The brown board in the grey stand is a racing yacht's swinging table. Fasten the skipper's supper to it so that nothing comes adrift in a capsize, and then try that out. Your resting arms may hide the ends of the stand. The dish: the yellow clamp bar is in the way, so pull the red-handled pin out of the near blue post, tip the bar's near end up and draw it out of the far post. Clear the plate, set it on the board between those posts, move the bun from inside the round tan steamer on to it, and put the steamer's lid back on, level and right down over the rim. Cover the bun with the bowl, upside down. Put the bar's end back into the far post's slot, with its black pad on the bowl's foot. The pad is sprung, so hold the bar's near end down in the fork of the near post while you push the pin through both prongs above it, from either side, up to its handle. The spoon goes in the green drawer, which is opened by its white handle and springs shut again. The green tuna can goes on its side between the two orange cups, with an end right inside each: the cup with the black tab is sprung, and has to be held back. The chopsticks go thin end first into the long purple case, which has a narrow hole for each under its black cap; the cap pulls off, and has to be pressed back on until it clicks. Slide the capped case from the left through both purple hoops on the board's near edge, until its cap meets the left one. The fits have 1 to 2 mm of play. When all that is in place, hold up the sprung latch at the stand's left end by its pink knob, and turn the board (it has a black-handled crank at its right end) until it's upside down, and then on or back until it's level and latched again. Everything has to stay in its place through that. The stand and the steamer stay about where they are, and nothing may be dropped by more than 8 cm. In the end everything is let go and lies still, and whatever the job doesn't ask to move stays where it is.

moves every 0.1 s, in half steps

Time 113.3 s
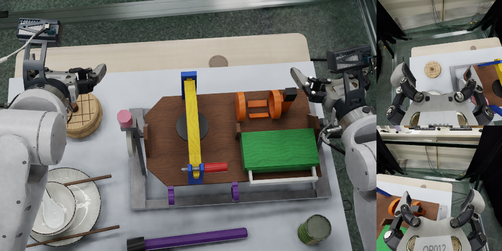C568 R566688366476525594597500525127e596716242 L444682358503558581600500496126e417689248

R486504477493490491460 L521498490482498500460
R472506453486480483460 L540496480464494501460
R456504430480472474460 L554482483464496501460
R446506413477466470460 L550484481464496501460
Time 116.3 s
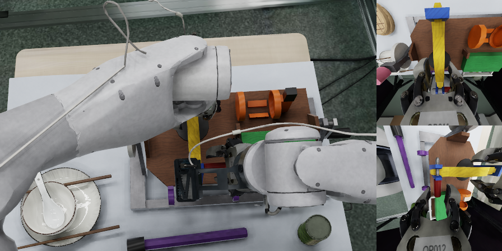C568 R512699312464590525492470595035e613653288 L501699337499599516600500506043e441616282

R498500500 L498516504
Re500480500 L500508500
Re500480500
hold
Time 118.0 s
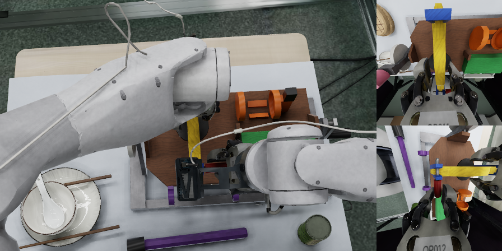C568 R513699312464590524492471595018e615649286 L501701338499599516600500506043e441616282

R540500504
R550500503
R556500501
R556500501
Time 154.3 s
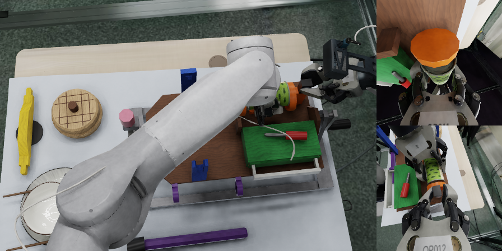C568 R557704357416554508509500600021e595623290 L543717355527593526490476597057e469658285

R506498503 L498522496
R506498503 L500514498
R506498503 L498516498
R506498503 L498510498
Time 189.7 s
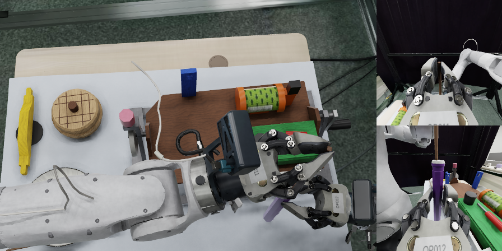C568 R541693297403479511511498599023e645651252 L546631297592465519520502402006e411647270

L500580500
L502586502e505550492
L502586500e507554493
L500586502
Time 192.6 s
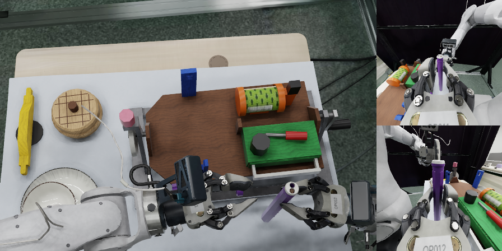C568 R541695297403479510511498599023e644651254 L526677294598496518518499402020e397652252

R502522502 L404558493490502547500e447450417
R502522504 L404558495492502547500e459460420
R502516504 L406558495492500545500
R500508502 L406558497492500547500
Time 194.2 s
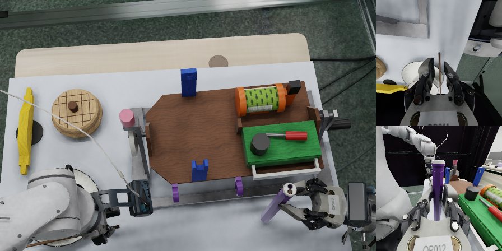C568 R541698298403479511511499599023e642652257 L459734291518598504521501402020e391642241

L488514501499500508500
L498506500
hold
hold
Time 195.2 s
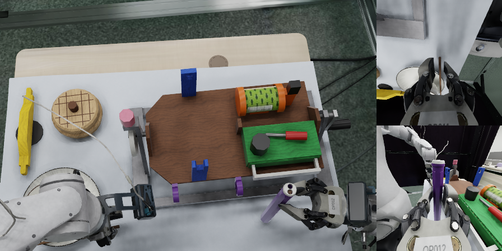C568 R541698298403479511511499599023e642652257 L459743291516599504521501402020e392646245

L504528500
L504526500
L502514500
L500504500
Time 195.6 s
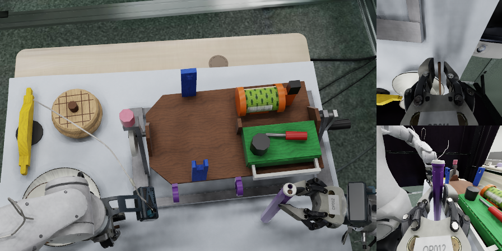C568 R541698298403479511511499599023e642652257 L460747291516599504521500402020e393648247

hold
hold
L500500502502500500479
L500500502502500500479
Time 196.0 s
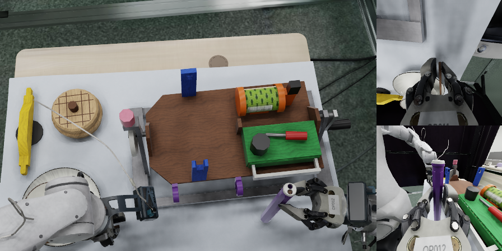C568 R541698298403479511511499599023e642652257 L460747291516599504521501402008e393648247

L500500500500500500490
L500500500500500500495
L500500500500500500495
L500500500500500500495
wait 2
L501486492
L503472484
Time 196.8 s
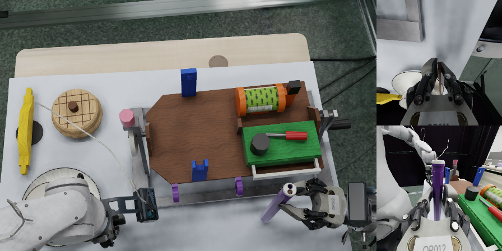C568 R541698298403479511511499599023e642652257 L460747290516599504521500402005e393647247

L506446482
L507424485
L521406488499498492495
L533396487495496486495
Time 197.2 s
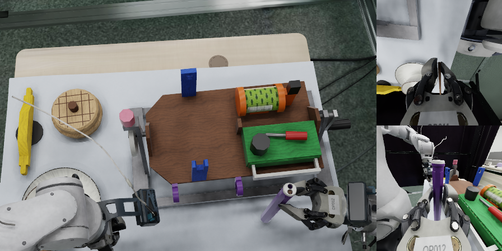C568 R541698298403479511511499599023e642652257 L463731285520598501523496403005e390642241

L541388492494496481495
L547384492490496477495
L547384494492494477495
L547386492492494477495
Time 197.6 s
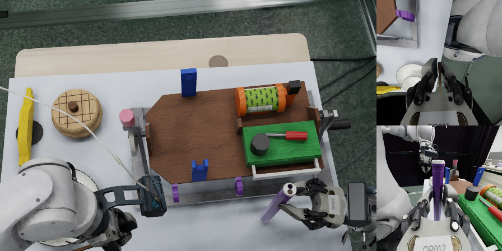C568 R541698298403479511511499599023e642652257 L474708281536593492525482405005e389636238

L547384490492494477495
L545386492492494477495
L547386492492494477495e500492500
L545386492490492479495e502492504
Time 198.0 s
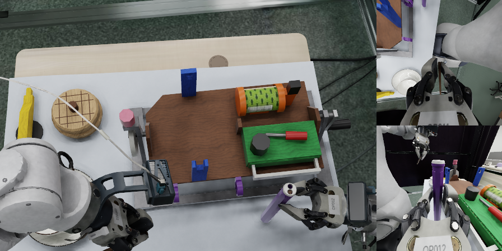C568 R541698298403479511511499599023e642652257 L484684277552584485526468409005e389633237

L549388490492492477495
L549390492494494475495
L552396499496494474495
L556400505501492472495
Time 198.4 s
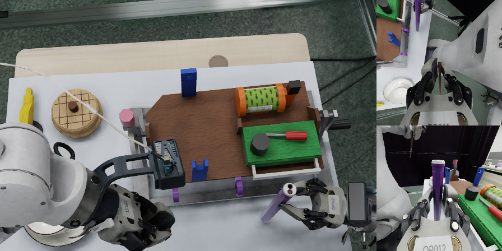C568 R541698298403479511511499599023e642652257 L495662275568571484523458412005e390631238

L561406510507492470495
L563412514511492469495
L567418518515494467495
L570424523519494466495
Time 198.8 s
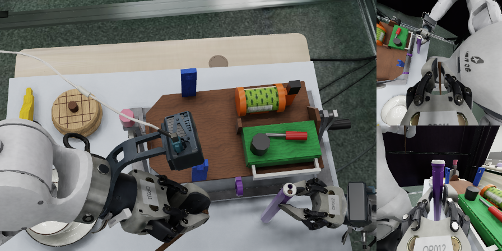C568 R541698298403479511511499599023e642652257 L509644279585553494518460410005e391629242

L574432527523494464495
L575438531526492462495e515518538
L581446538530492461495e520526548
L583448540534492459495
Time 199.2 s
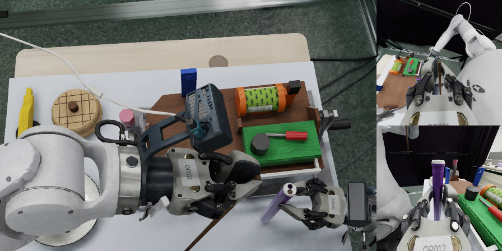C568 R541698298403479511511499599023e642652257 L525630289596526509516476404005e395632250

L584452542534490457495
L584454542532490457495
L581464538530492463495
L575466539529492465495
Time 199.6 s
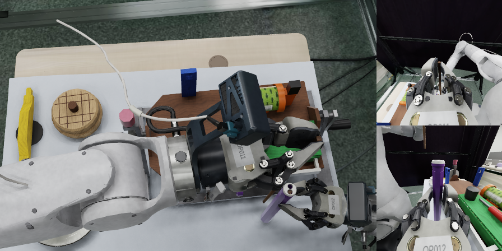C568 R541698298403479511511499599023e642652257 L542619298598491519519497402005e404638264

L546496524516496477495e546544546
L521526512503500490495e520540518
L505516507
L502506502
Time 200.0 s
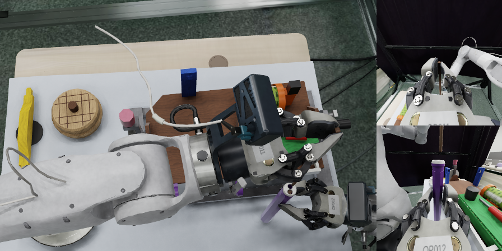C568 R541698298403479511511499599023e642652257 L547621300597483520520499402005e410643269

hold
hold
R502496500
R502494498
R502492498
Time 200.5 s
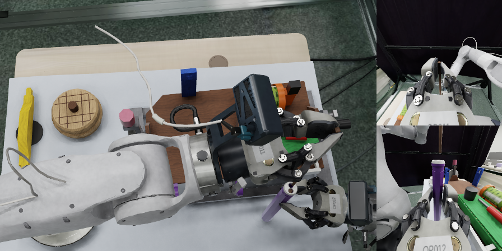C568 R542698298403479511511498599023e643651256 L547621300597483520520500402005e410643269

R500490496
R500490498
R500492498
R500490498
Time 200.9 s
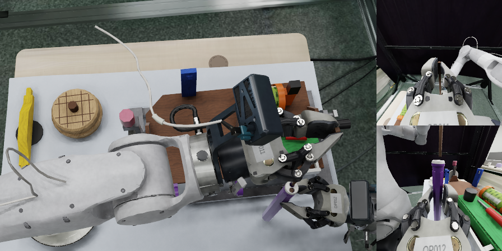C568 R542696298403479511511498599023e643651255 L547621300597483520520500402005e410643269

R500488496
R500486498
R500486498
R500484498
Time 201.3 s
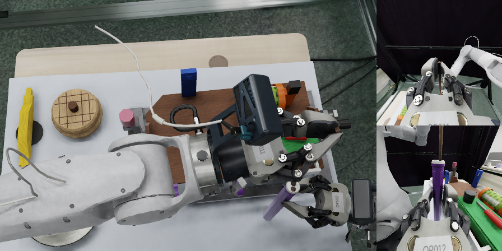C568 R542694298403480511511498599023e644651253 L547621300597483520520500402005e410643269

R498484498
R498490498
R500496498
hold
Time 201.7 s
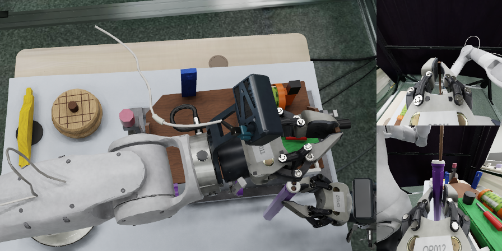C568 R542693298403480511511498599023e645651252 L547621300597483520520500402005e410644269

hold
L500518498
L502534498502498502495
L502552496
L502558496
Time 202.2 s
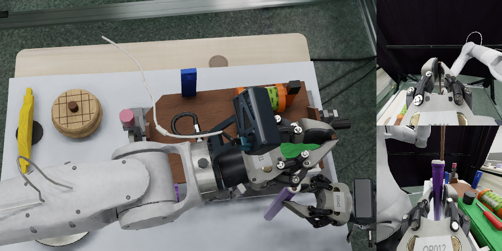C568 R542693298403479511511498599023e645651251 L547628300596483520521502402005e410646269

L500572498
L500582498
L500588500e501550488
L500590500e503552488
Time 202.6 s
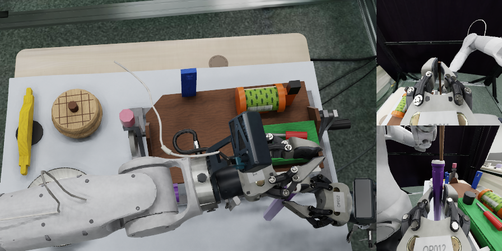C568 R542693298403479511511498599023e645651251 L547643300596483520521502402005e410654267

L500590502
L500590500
L500590500
L498590500
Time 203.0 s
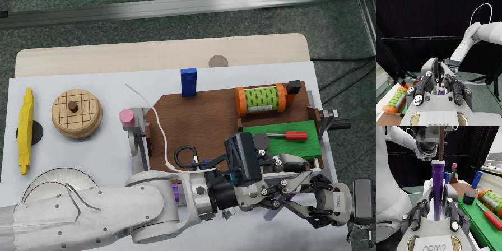C568 R542693298403479511511498599023e645651251 L547660299596483520521502402005e411661265

L498570502
L500548502e505528490
L500522502e503518492
L500508502
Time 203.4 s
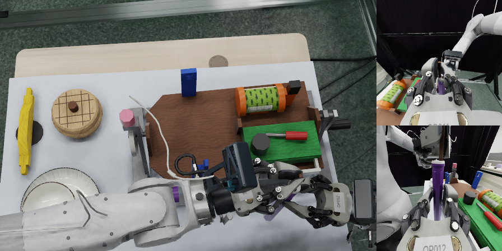C568 R542693298403479510511498599023e645651251 L547668300597484520521500402005e411666264

hold
hold
L500500500500500500540
L500500500500500500540
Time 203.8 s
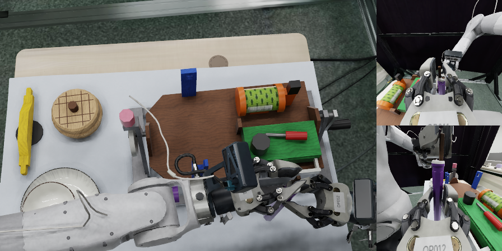C568 R542693298403479510511498599023e645651251 L547668300597484521521500402014e411666264

L500500500500500500540
L500500500500500500522
L500500500500500500509
hold
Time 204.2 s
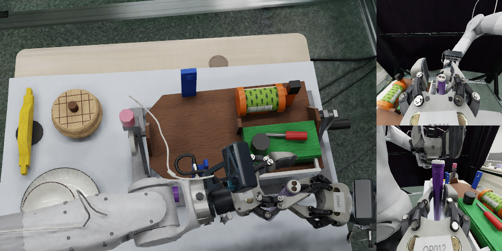C568 R542693298403479510511498599023e645651251 L547668300596484521521500402054e411666264

hold
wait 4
L488486501
L476472502500498500500
R498508500 L469480533496478500500
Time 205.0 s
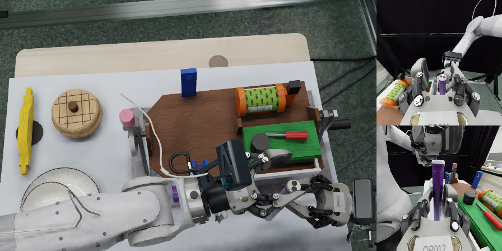C568 R542693298403479511511498599023e645651252 L544666302596484525525500403054e409665263

R498516500 L468496563492460499500
R498522502 L471512570490454499500
R498520502 L473518570490454501500
R498520502 L483536559487460507500
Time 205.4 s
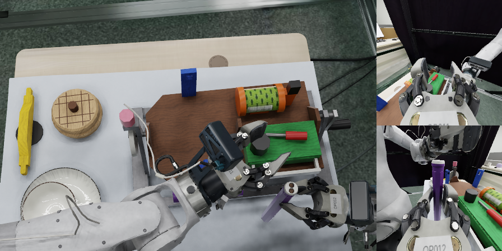C568 R541696298403479511511499599023e643651255 L537669317582488556556495417054e410668261

R500522502 L487550551487464511500e526534502
R500514502 L494572540486468517500e531536507
R500506500 L499588534484470523500
L506590523484476523500
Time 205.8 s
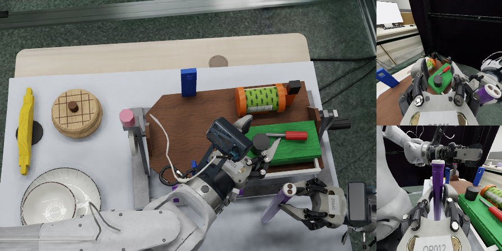C568 R541698298403479511511499599023e642652257 L535684326566505575575496434054e416674263

L508584517486482521500
L505560513491488515500
L503538508495492512500e520522498
L502518504497496506500e511520493
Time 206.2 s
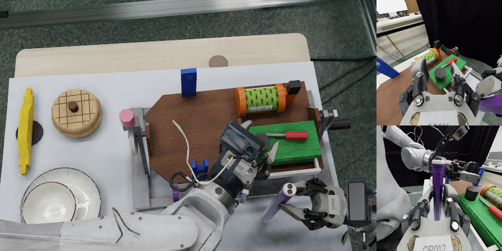C568 R541698298403479511511499599023e642652257 L536695328559516579580501440054e422677265

L500508500
hold
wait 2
L503522506
L509544511
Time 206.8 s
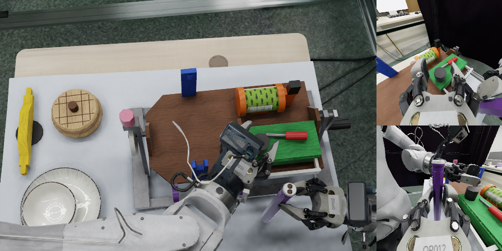C568 R541698298403479511511499599023e642652257 L537696329558515580581500441054e423679265

L507550511
L507542507e514530481
L506534505e512530481
L503532506
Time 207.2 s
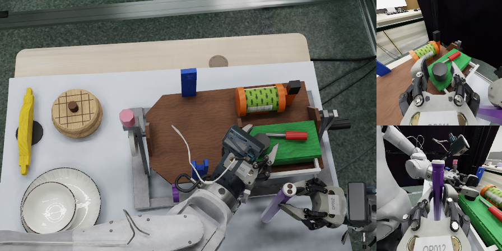C568 R541698298403479511511499599023e642652257 L538705331558516580581500441054e425684262

L502516504
L502504502
hold
hold
hold
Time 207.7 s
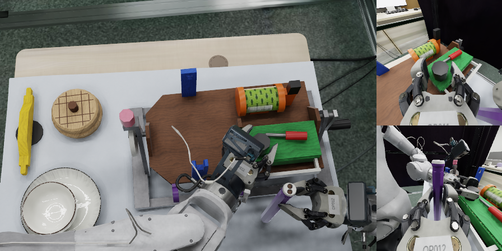C568 R541698298403479511511499599023e642652257 L538707331558516580581500441054e426685261

L500500498500500500460
L500500498500500500460
L500500500500500500460
L500500500500500500462
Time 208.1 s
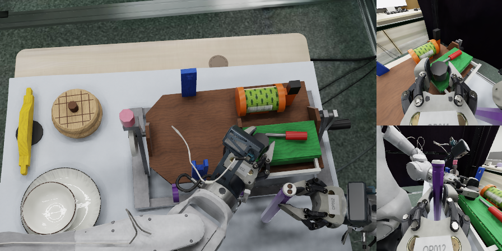C568 R541698298403479511511499599023e642652257 L538707331558516580581500441039e426685261

L500500500500500500462
L500500500500500500462
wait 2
L500474496500502500490
L501448492502504500490
L500416474508516501490
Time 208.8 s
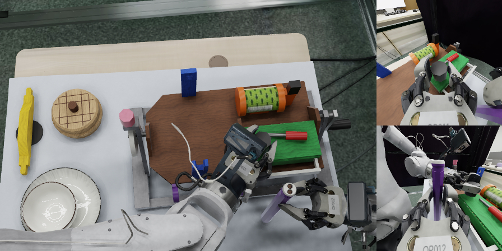C568 R541698298403479511511499599023e642652257 L539700329561516578579501438039e424682262

L498406456512528503490
L497398444514532505490e442454493
L498396440514534505490e447454487
L502398440512536501490
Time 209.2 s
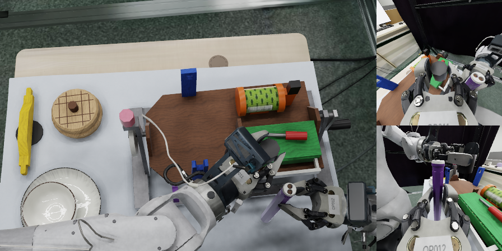C568 R541698298403479511511499599023e642652257 L539683319576513564564508423039e414674262

L501406442510536503490
L513438441500538504490
L528462440494542501490
L535494447488540503490
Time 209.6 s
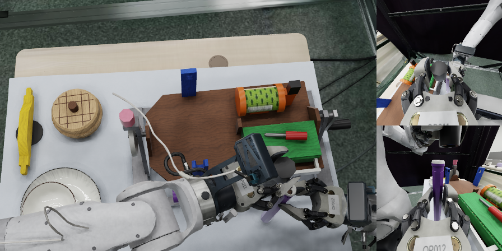C568 R541698298403479511511499599023e642652257 L544671304592515535534506406039e409665262

L536512457484536503490
L524522474488522503490
L509528493496508502490
L502520498e503514494
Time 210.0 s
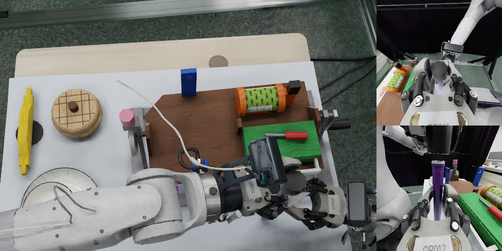C568 R541698298403479511511499599023e642652257 L548675299596518521521501402039e411665264

L500510498e503512494
hold
hold
hold
L500504500
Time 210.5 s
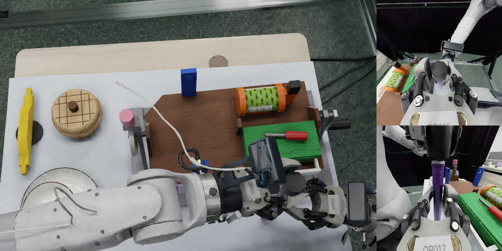C568 R541698298403479511511499599023e642652257 L548675299596518521521500402039e412667264

L500506500
L500510500
L500512498
L500514498
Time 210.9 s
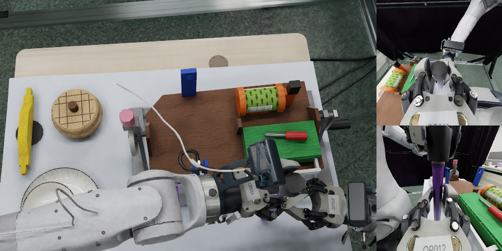C568 R541698298403479511511499599023e642652257 L548677299596518521521501402039e412667263

L500514500
L500514500
L500516498
L500520498
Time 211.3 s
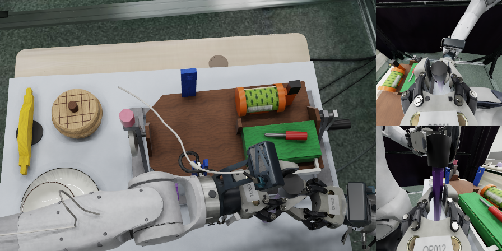C568 R541698298403479510511499599023e642652257 L548679299596518521521501402039e412668263

L500520500
L500512500
L500506500
L500506500
L500506500
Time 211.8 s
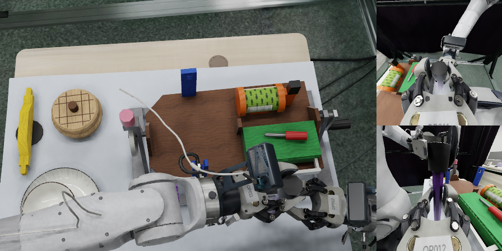C568 R541698298403479511511499599023e642652257 L548681299596518521521501402039e412669263

L500504500
hold
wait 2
L500506500
L500510500
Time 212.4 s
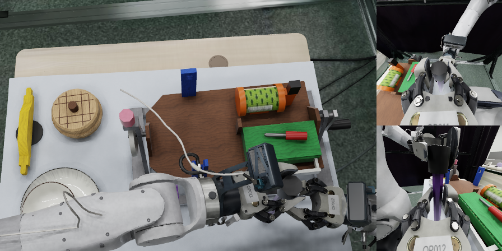C568 R541698298403479511511499599023e642652257 L548682299596518520521501402039e412669263

L500510500
L500508500
L500508500
L500510500
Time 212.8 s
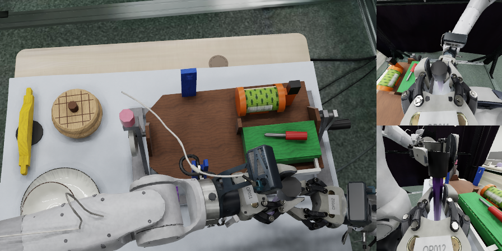C568 R541699298403479511511499599023e642652257 L549683299596518520521501402039e412670262

L500510500
L498508500
L498506500
L500506500
L500506500
L498506500
L498506500
L498506500
R498498500500498500516 L498502500
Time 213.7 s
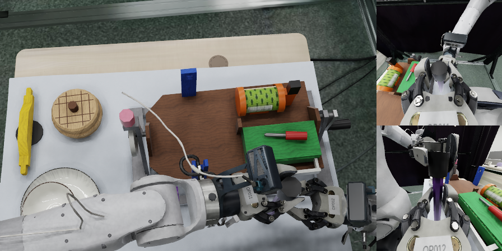C568 R541699298403480511511499599024e642652258 L549684299596517520521501402039e412670262

R498498500500498500516 L498500500
R500526500500500500513
R502560498 L500492500
R504580498 L500492500
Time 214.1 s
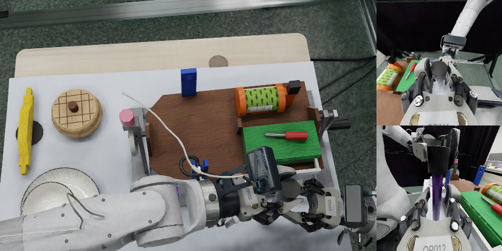C568 R541701298403477510511498599037e640653261 L548685299596519520521500402039e412670262

R504580498 L500492500
R504568498 L500492502
R502554498e489534507 L500492502
R502534500e498524496 L500494502
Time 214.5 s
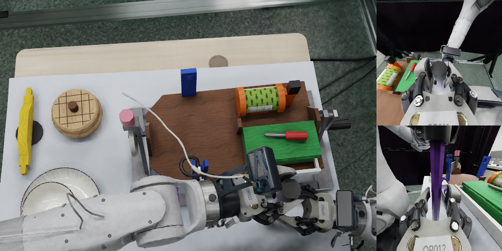C568 R541713298403478510510498599037e636659267 L549685298596519520520500402039e412670262

R504520500 L500494502
R506514501 L500494502
R506512499 L500494502
R504512498 L500494502
